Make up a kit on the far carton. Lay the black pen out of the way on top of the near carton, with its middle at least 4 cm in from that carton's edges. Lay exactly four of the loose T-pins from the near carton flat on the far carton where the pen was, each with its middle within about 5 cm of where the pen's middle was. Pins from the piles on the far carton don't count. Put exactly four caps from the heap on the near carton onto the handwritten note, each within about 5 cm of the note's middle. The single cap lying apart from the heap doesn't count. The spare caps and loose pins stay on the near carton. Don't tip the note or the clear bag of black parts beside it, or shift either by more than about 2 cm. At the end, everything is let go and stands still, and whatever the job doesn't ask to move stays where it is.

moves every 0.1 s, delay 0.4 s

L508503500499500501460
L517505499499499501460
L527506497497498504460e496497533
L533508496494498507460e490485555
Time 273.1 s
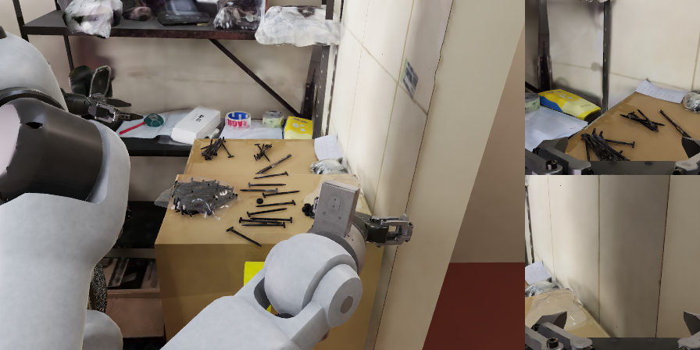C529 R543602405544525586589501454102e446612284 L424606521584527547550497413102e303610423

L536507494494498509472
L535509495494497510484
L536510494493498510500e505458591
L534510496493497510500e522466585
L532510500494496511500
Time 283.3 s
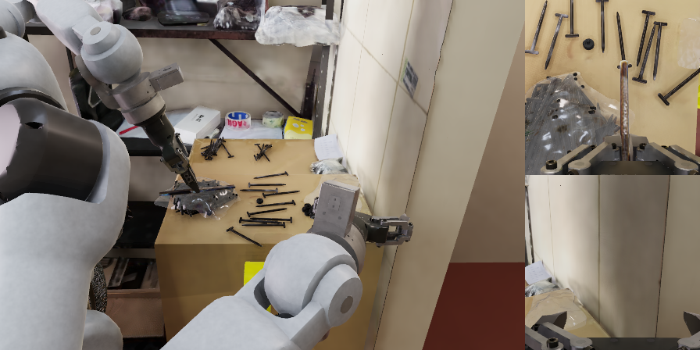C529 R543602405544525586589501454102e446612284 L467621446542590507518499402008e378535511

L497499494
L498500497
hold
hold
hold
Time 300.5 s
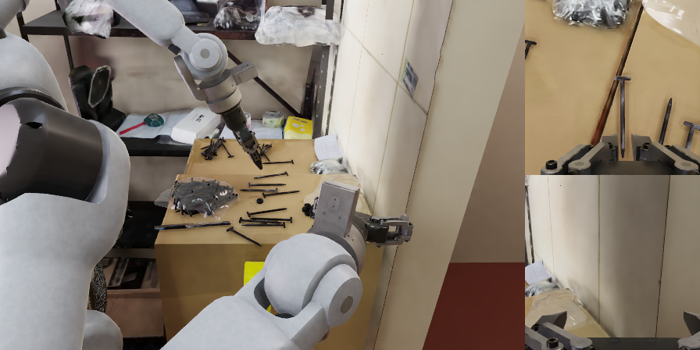C529 R543602405544525586589501454102e446612284 L501633493540591514533500405013e399507494

L507509504
L505506502
L503502501500500499487
L501502501500501499487
L500502500500500500493
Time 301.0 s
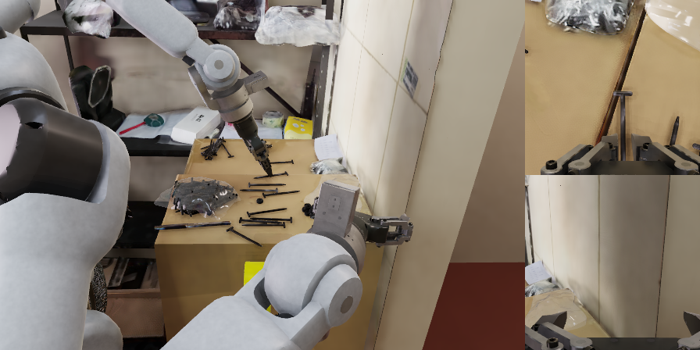C529 R543602405544525586589501454102e446612284 L506638494540591514533500405013e404513496

L499502500
hold
hold
hold
hold
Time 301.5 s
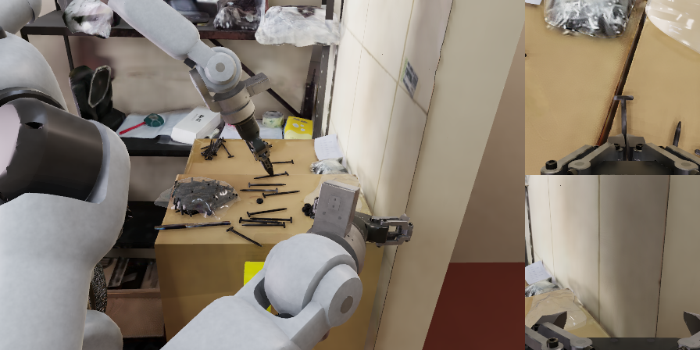C529 R543602405544525586589501454102e446612284 L507639495541590514532500405004e404514496

L500496500
L500490500
L500478500
L502469500e485490501
L502478501e488496503
L501492501
hold
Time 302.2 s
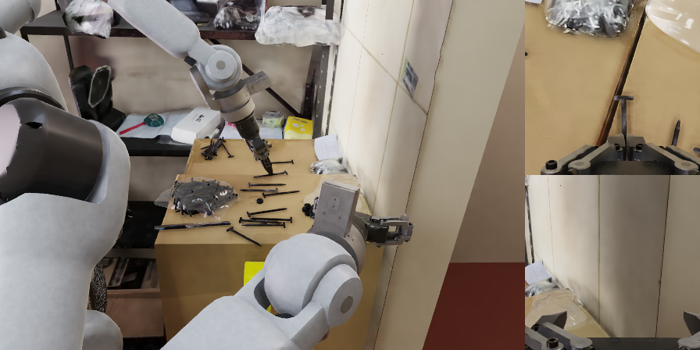C529 R543602405544525586589501454102e446612284 L507637495540591514533500405004e404514496

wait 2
L501499507500501500497
L502499514
L503499525500502499497
L503500531500504499497
L504501537500504500497e502502500
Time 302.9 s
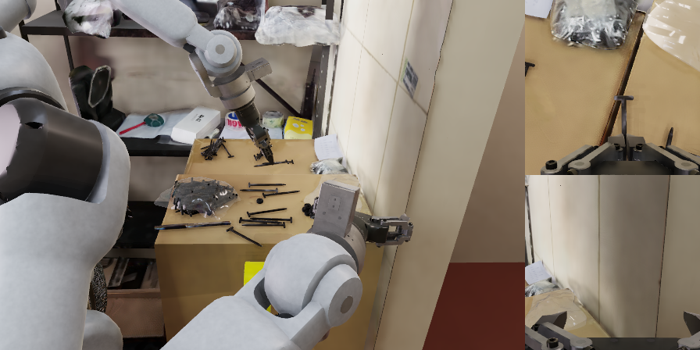C529 R543602405544525586589501454102e446612284 L507631495540590514532500405004e401512496

L505501539500504500497e507500497
L504498529
L504500529501502500497
L505504531500505500497
L504504534501503500497e512503496
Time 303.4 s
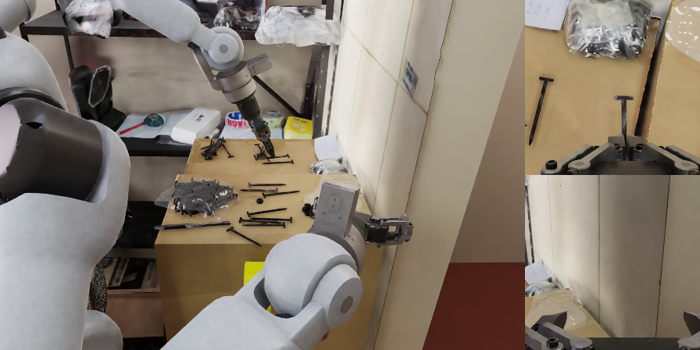C529 R543602405544525586589501454102e446612284 L508631506542590509524499403004e400514498

L504511530501503499497e516505495
L505517526501505499497
L501520525500504500497
L502518516
L504515508
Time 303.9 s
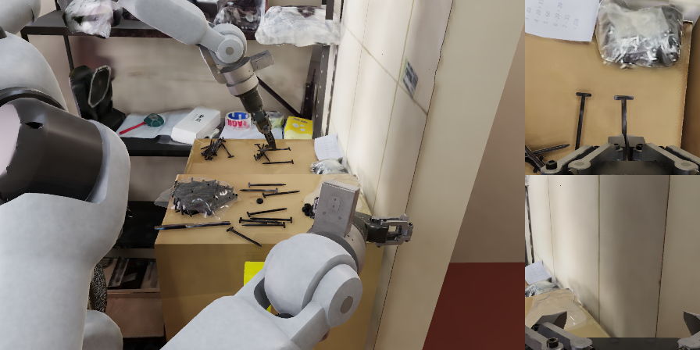C529 R543602405544525586589501454102e446612284 L511634521543590506516499401004e404517498

L502515503e510506497
L501512503e510503496
L501509504
L501507503
L501507502501501500497
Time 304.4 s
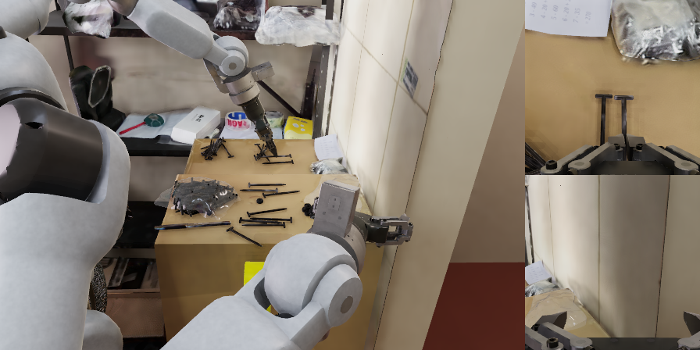C529 R543602405544525586589501454102e446612284 L511644527543590504512499401004e409523498

L501506502
L501506501
L501506501
L501503501500500500514
L501501502500500500511
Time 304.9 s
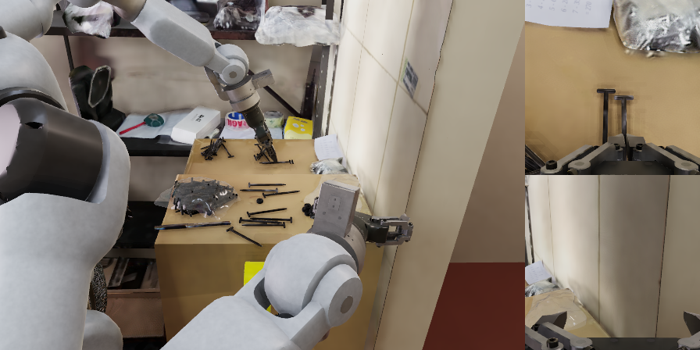C529 R543602405544525586589501454102e446612284 L511647528543590505512500401004e411525497

L501499502500500500508
hold
hold
hold
hold
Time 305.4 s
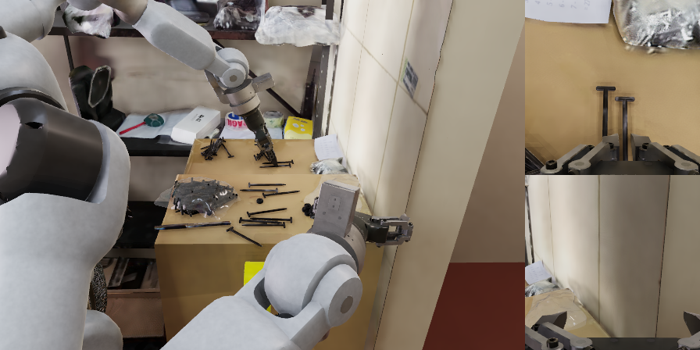C529 R543602405544525586589501454102e446612284 L511649528543590504511499401013e412526497

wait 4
L500492500
L500484500
L501473500
L500468498
L498468491
L497470485500501499500
L493479476500502499500
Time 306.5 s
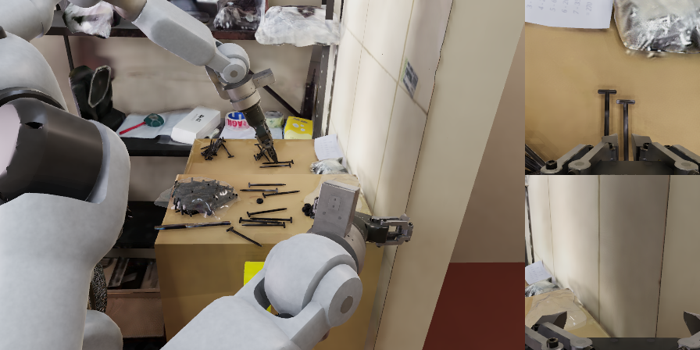C529 R543602405544525586589501454102e446612284 L511645528542591505511500401013e411524497

L491486470499502500500
L489495463
L489498462499502500500
L492500474e497486493
L492500474499502500500e498486492
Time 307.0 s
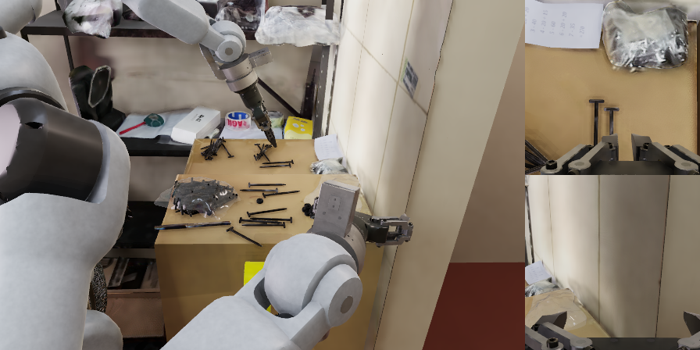C529 R543602405544525586589501454102e446612284 L509631521543590505510500400013e405513494

L489499471
L489500466500502500500
L489500465
L489500465499502500500
L490499467
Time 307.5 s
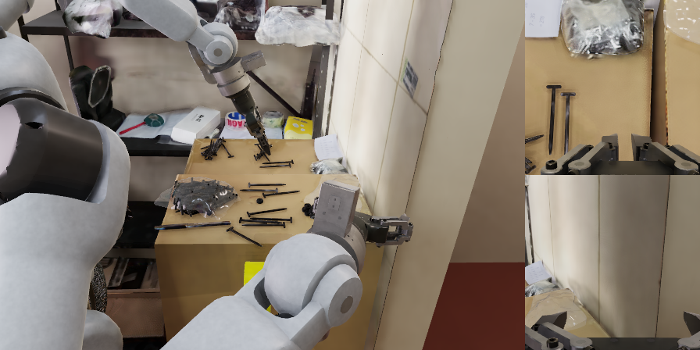C529 R543602405544525586589501454102e446612284 L505631508543590503508500400013e402506492

L494499480
L495499484
L495499484
L496498482500501499500
L497499485
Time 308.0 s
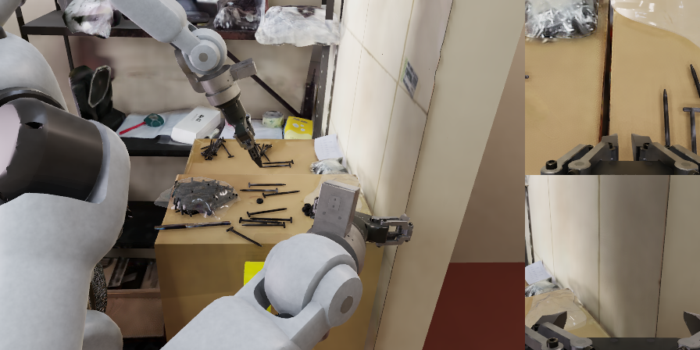C529 R543602405544525586589501454102e446612284 L499631492542591502505500400013e400501490

L497499488
L497499490
L498498491
L499498491e496501503
L499498491e496502503
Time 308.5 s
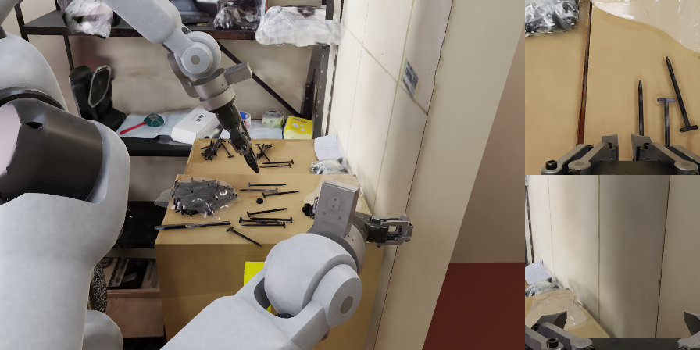C529 R543602405544525586589501454102e446612284 L497632487543590502505500400013e399500489

L498500492
L498500495
L500499497
L500499498
hold
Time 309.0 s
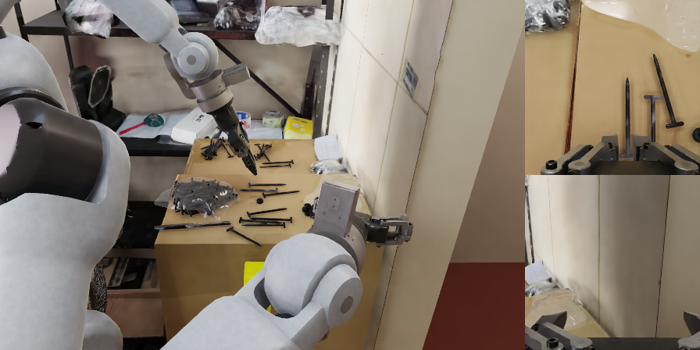C529 R543602405544525586589501454102e446612284 L496631483543590502505500400013e398500489

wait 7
L504503500
L508505500500501500500
L512510501
L515513502
L513514501
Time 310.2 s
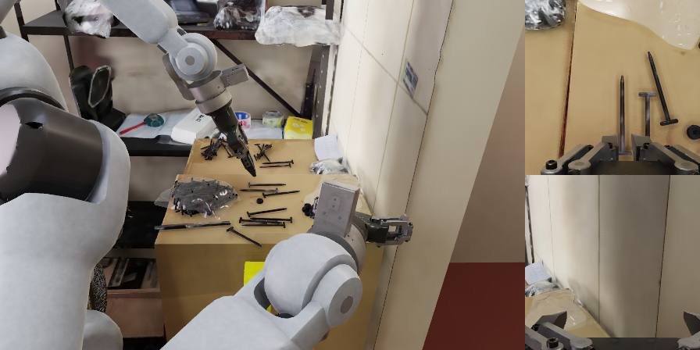C529 R543602405544525586589501454102e446612284 L496631482543590502505500400013e398500489

L511514501e509517507
L507510501e504515508
L504507501
L502503502500500500487
L501502501500500501487
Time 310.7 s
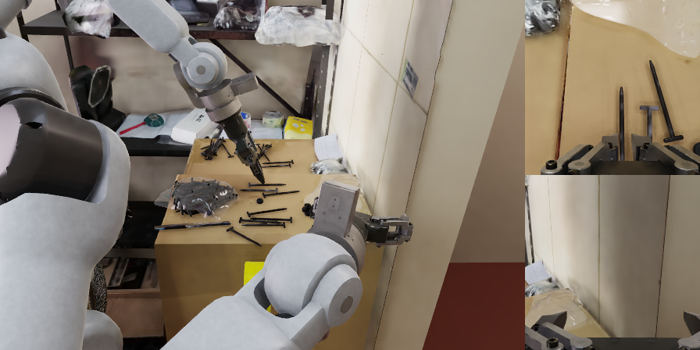C529 R543602405544525586589501454102e446612284 L502636482543590501504500400013e403504490

L500501501500500501493
hold
hold
hold
hold
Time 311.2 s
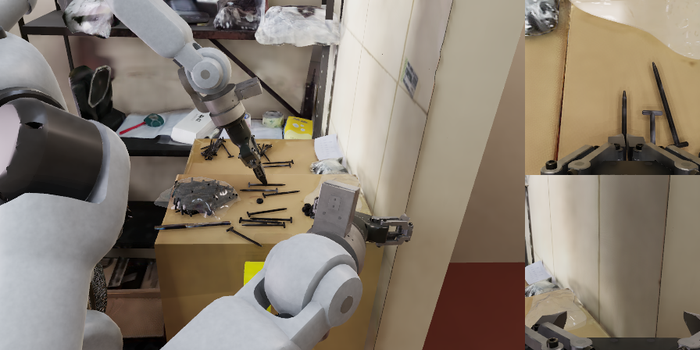C529 R543602405544525586589501454102e446612284 L503638482543590501504500400004e404507491

hold
L500495500
L500490500
L501478500
L501470499
L501479500e488493501
L500493499e494500503
L498501499
L499501498
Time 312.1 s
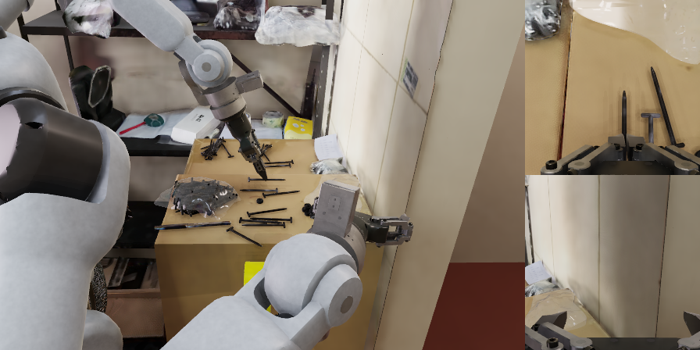C529 R543602405544525586589501454102e446612284 L503631483542591501504500400004e403505491

hold
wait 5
L502500508
L503501516
L506500528
L507500533501498500497
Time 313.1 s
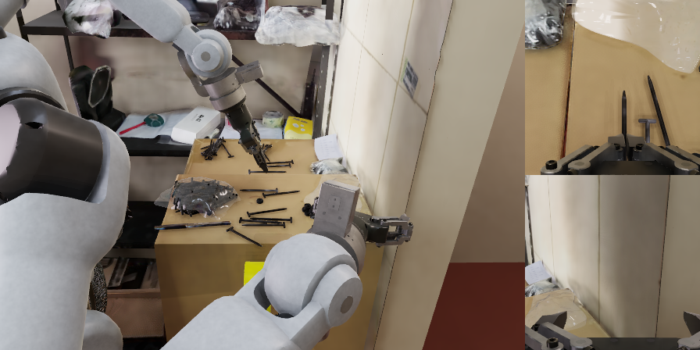C529 R543602405544525586589501454102e446612284 L503630482543590501504500400004e401504491

L508499536501497499497
L508500536
L508500539500497500497e507505500
L509499540500497500497e509505499
L506498527
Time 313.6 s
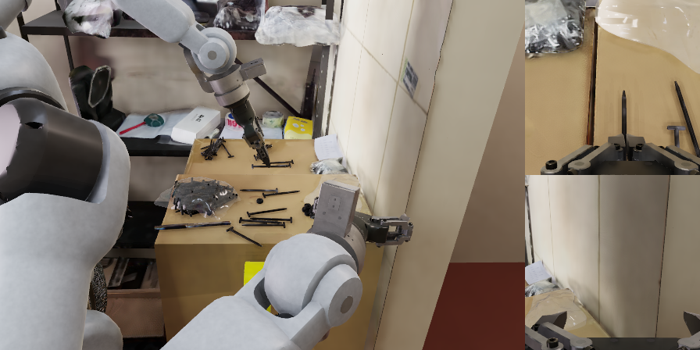C529 R543602405544525586589501454102e446612284 L506630493543590501504500400004e401506492

L505501528501498500497
L507503532
L508503536501498500497
L508510532502497499497
L507519528e515516501
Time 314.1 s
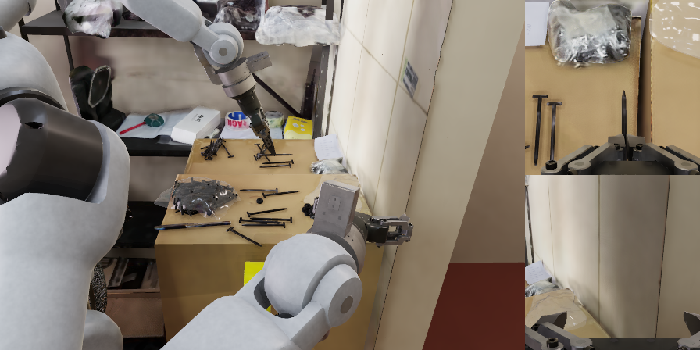C529 R543602405544525586589501454102e446612284 L509630507543590502507499400004e404509493

L504522523500498500497e515517500
L503519516
L503516510
L501516504
L501512504
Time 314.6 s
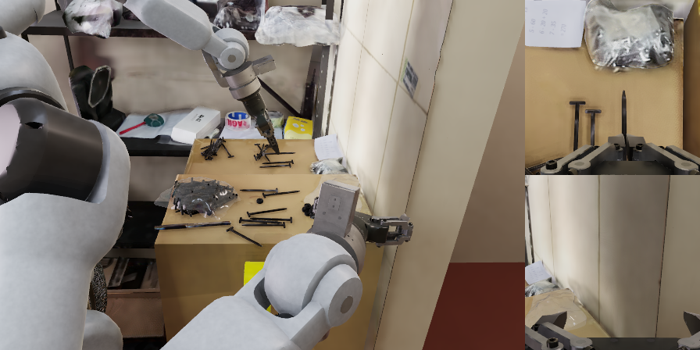C529 R543602405544525586589501454102e446612284 L512637520543590504510499401004e408516495

L501509504
L501507503
L501507503
L501507503
L500504503
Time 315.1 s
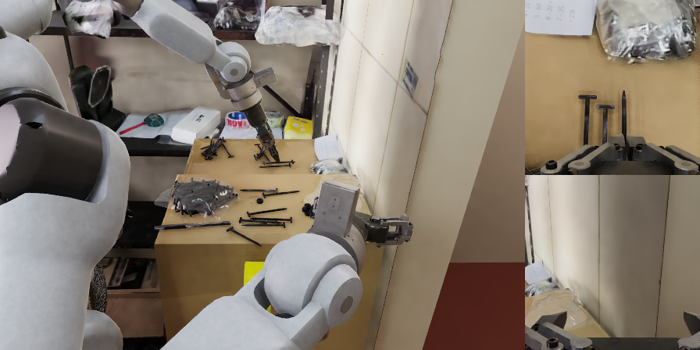C529 R543602405544525586589501454102e446612284 L513645523543590504511499401004e411522496

L500504503
L501504503
L500504502501500501514
L501500502501500500511
L501499502501500500508
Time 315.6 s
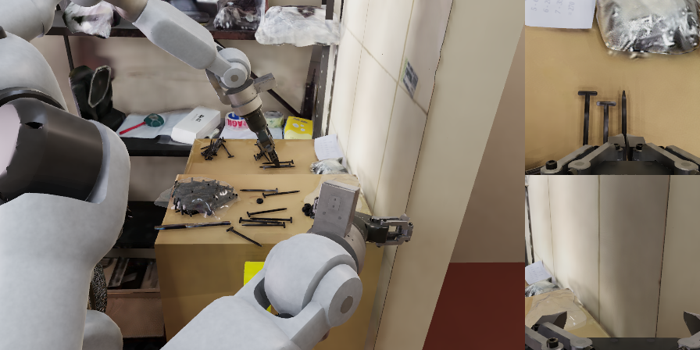C529 R543602405544525586589501454102e446612284 L513648523543590504511499401004e412525496

L500499502
hold
hold
hold
hold
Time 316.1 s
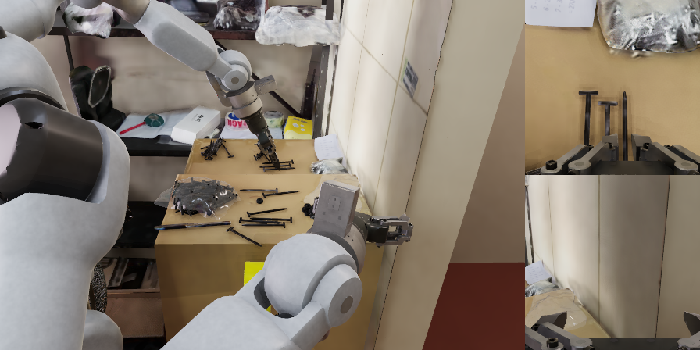C529 R543602405544525586589501454102e446612284 L513650524543590505511500401013e413524496

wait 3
L500491500
L500482500
L501471499
L499467497
L496467489499501499500
L493471481499502499500
L488483472499503500500
L486491466
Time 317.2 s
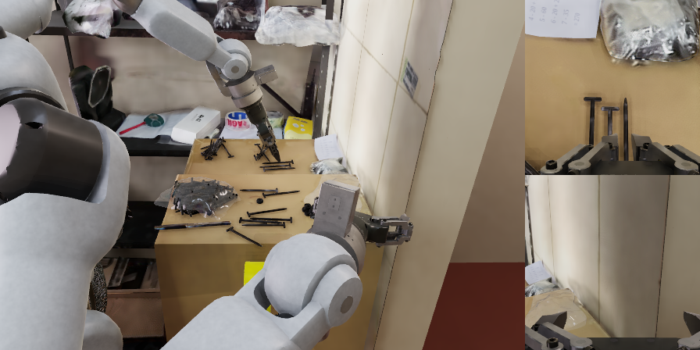C529 R543602405544525586589501454102e446612284 L513641524542590505511501401013e411520495

L484499463499503501500
L484501462499503500500
L484501463499503500500
L484501462
L486501463499502500500
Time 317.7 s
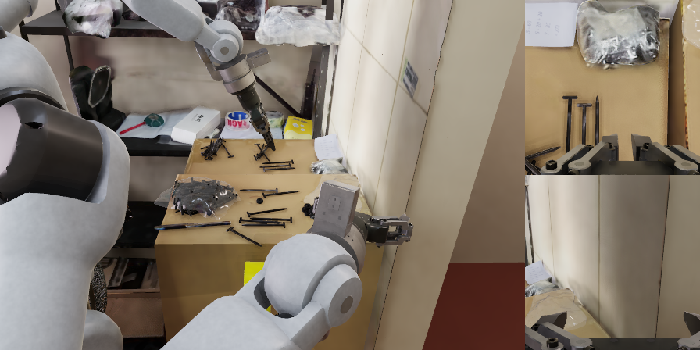C529 R543602405544525586589501454102e446612284 L508630514543590504508501400013e404509493

L485501463499503500500
L484501464499503500500
L486501466
L490501477
L492500481500502500500
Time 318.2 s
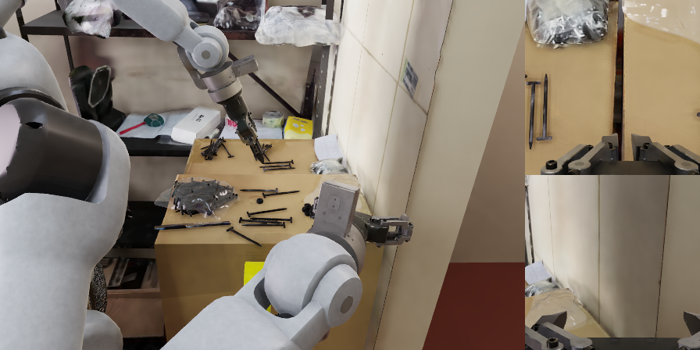C529 R543602405544525586589501454102e446612284 L500631496543590502504500400013e399503491

L493499483
L494500482
L495500485
L496500488
L497500490
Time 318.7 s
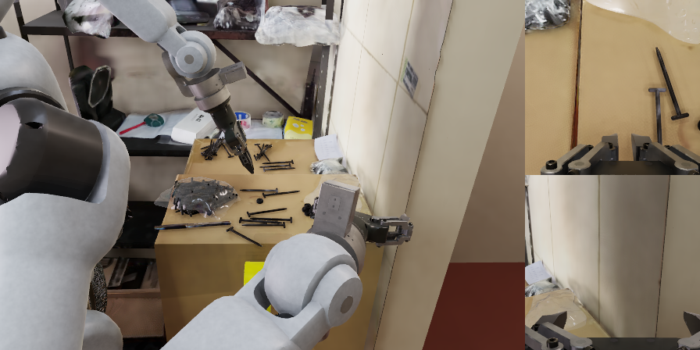C529 R543602405544525586589501454102e446612284 L494631484543590501501501400013e396499489

L497500491
L498499491
L498499491
L498499492e497502503
L499500495e497503504
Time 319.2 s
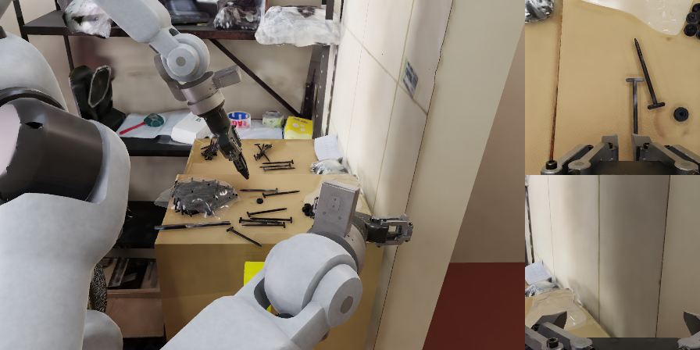C529 R543602405544525586589501454102e446612284 L492631479543590501501500400013e395498489

L500501497
L500501498
hold
hold
L504503499
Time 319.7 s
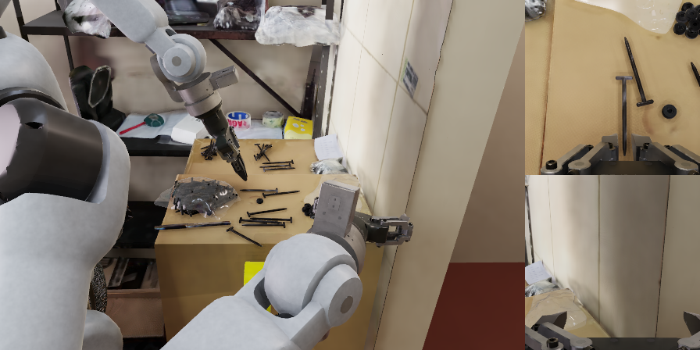C529 R543602405544525586589501454102e446612284 L491631476543590501501501400013e395498489

L508506499
L514510500499501500500
L517512501
L515513502
L512512501e509516508
L508508501e503514509
L505505501
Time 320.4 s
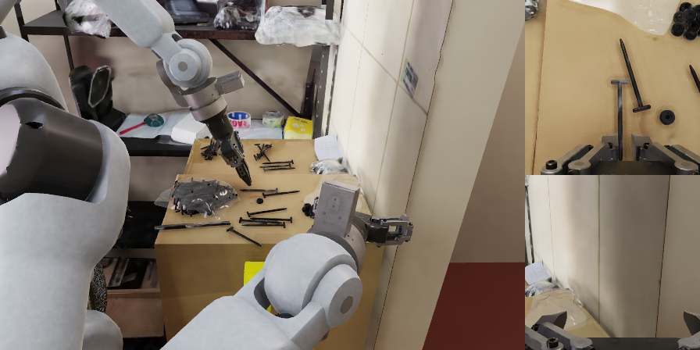C529 R543602405544525586589501454102e446612284 L494634475542591499500499400013e398500490

L504502501500500499487
L501501501500500500487
L500501501500499500493
hold
hold
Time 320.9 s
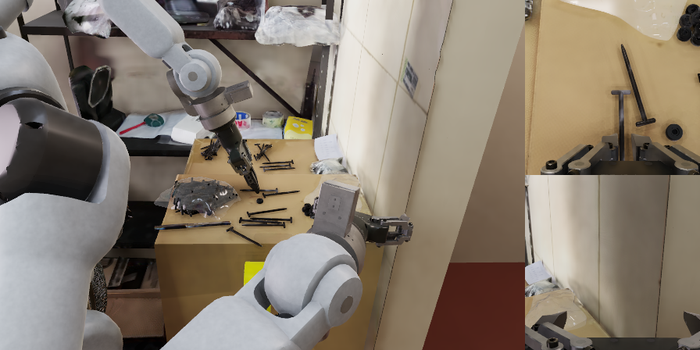C529 R543602405544525586589501454102e446612284 L498638475543590499500499400008e402506492

hold
hold
hold
L500495500
L500489500
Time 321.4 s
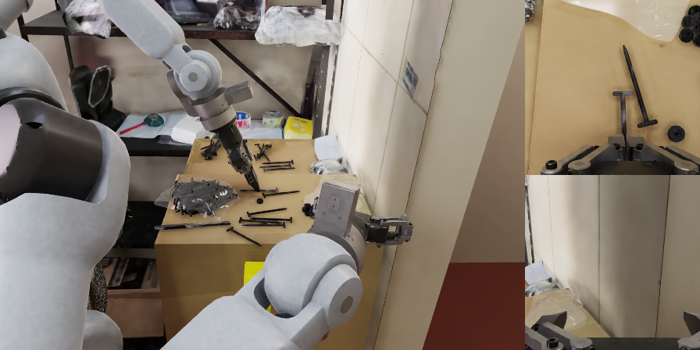C529 R543602405544525586589501454102e446612284 L498639476543590500500499400004e402506492

L500478501
L501470500
L502479500
L502492500
hold
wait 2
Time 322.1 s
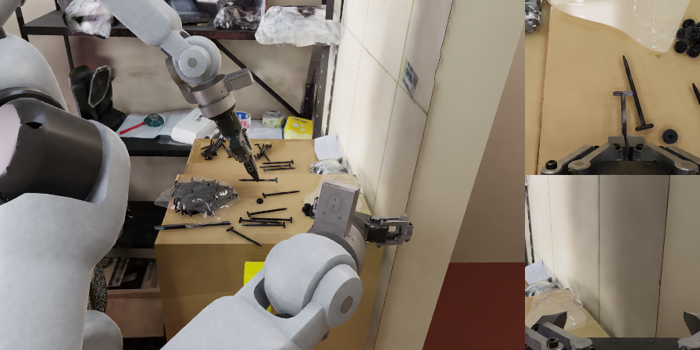C529 R543602405544525586589501454102e446612284 L498631476543590500501499400004e399502491

L502500508
L504500517
L508500529501498500497
L510500534
L511500537501497500497
L511500538500496500497
L512499538500497499497
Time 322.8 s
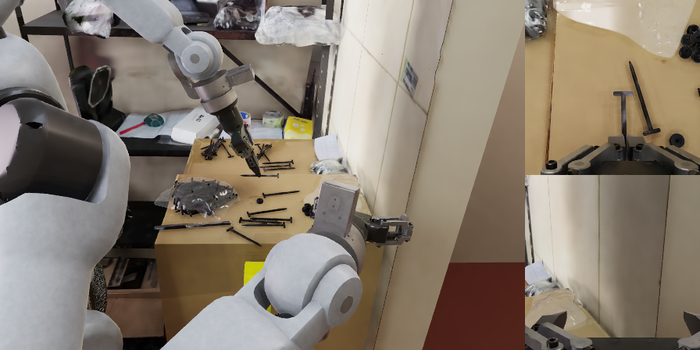C529 R543602405544525586589501454102e446612284 L499630479543590499500499400004e398502491

L512499540501497499497
L507500526e508500496
L507500525e510501496
L510501530501498500497
L511501539501496500497
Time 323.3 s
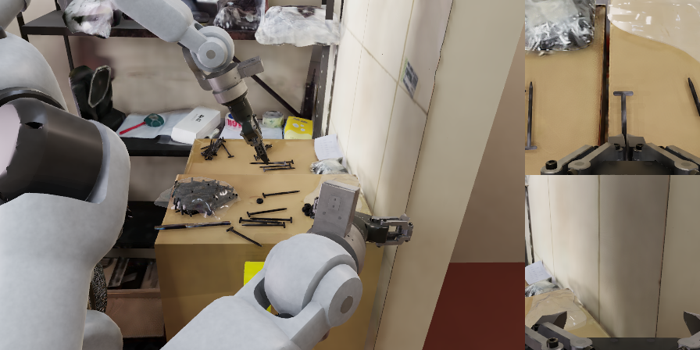C529 R543602405544525586589501454102e446612284 L505630498543590501505499400004e400507493

L510510533
L510518532501497499497
L507521528501497500497
L505520517
L504518508
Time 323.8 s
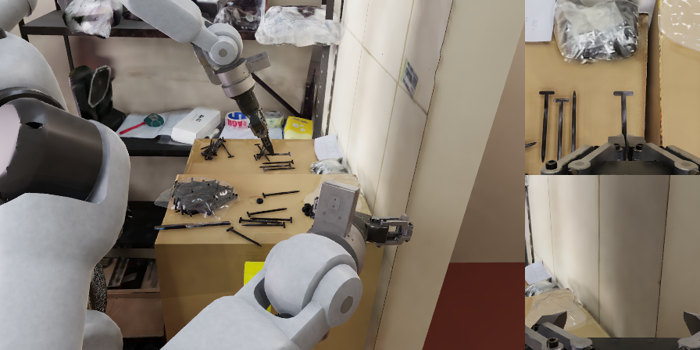C529 R543602405544525586589501454102e446612284 L508632510542591502508499400004e404510493

L502517503
L501514503
L502510504
L501509503
L502508503
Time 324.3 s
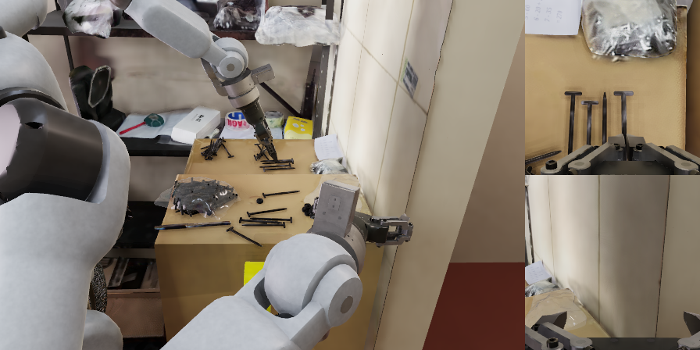C529 R543602405544525586589501454102e446612284 L511643518542591504510499401004e409519496

L501507502
L501505502
L501505502
L501506502
L501504501500499500514
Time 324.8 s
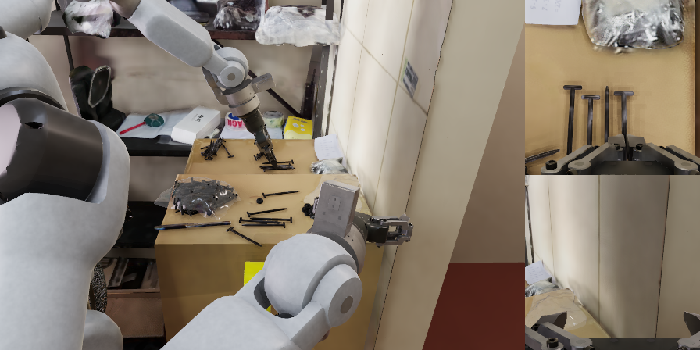C529 R543602405544525586589501454102e446612284 L511648519542591504511499401004e411522496

L501501501500499500511
L501499501501500500508
hold
hold
hold
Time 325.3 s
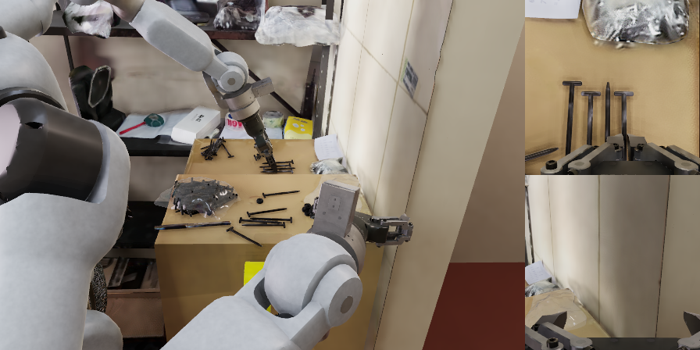C529 R543602405544525586589501454102e446612284 L511650520542591504511499401009e411524497

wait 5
L501492500
L501483500
L501473500500501499508
L500469499499501499508
L499468495499504499505
L500469489499506498500
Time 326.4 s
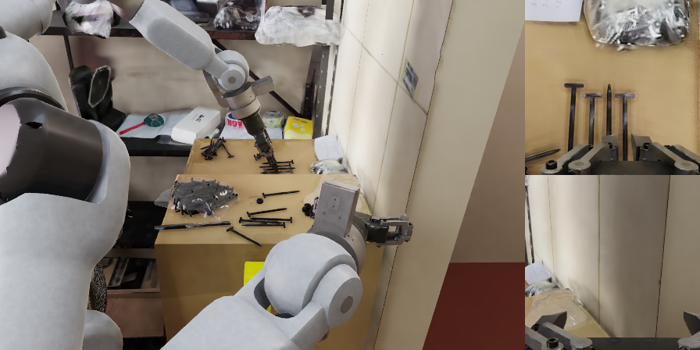C529 R543602405544525586589501454102e446612284 L511648520542591505511500401013e411522496

L501476480499507498500
L501483473499508498500
L502491467499508498500
L502497466499508498500
L501500465499508498500
